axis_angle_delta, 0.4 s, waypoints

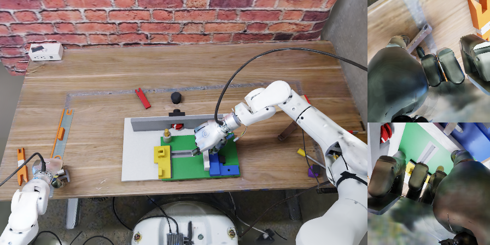R 432 -78 109, -24 3 -97, -1 -100 -3, 25, tips 42 -143 239, 43 -177 239, 32 -140 150, 53 -143 142, 67 -149 120. L 395 470 10, -1 2 -100, 95 33 0, 22, tips -5 150 236, -5 181 234, 4 149 142, 22 154 132, 41 162 118. Camera 0 22 1123, 48 -2 -88, -5 -100 0

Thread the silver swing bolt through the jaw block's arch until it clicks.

right position: 0.0 0.0 0.0; rotation: -0.19 0.28 0.94 0.1; gripper: 2.7; thumb: 0.0 0.0 0.0; index: 0.0 0.1 0.0
left position: 0.1 0.1 -0.3; rotation: 0.92 -0.34 0.20 0.3; gripper: 2.4; thumb: 0.0 0.1 0.0; index: 0.0 -0.1 0.0
